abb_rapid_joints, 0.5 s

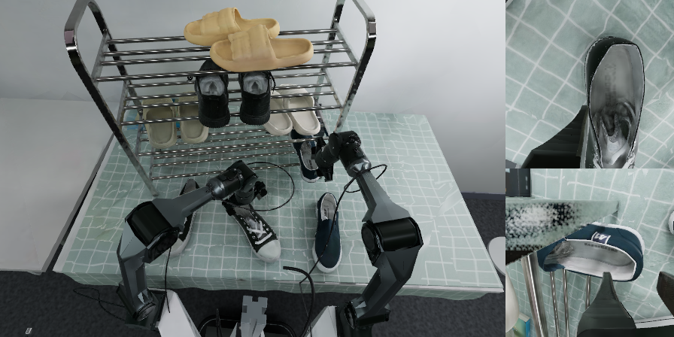R joints 14 103 -94 1 64 90, 426 -199 175, 32 8 -94, -92 -22 -33, 48. L joints -41 106 -86 6 62 -84, 307 34 99, 14 -4 -99, 56 -82 11, 92. Camera -113 10 907, 57 1 -82, 5 -100 3
T_ROB_R: MoveAbsJ [14.0,103.0,-93.7,1.0,63.7,89.9], vmax, fine, tool0;
T_ROB_R: g_MoveTo 47.8;
T_ROB_L: MoveAbsJ [-41.1,105.8,-85.7,5.8,62.4,-84.0], vmax, fine, tool0;
T_ROB_L: g_MoveTo 91.7;

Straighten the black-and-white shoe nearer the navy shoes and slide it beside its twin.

T_ROB_R: g_MoveTo 48.0;
T_ROB_L: MoveAbsJ [-40.9,112.1,-85.7,5.6,62.3,-84.6], vmax, fine, tool0;
T_ROB_L: g_MoveTo 92.0;
